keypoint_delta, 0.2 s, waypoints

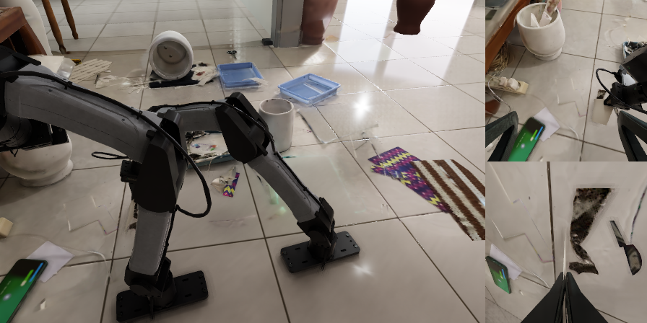R -307 609 628, -38 91 -18, 89 41 20, 3. L -408 328 494, -32 65 69, 91 1 40, 98. Camera 684, 0 61 79, 100 0 0

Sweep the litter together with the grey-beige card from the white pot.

R537489536531517516524509518 L500500500500500500500500500
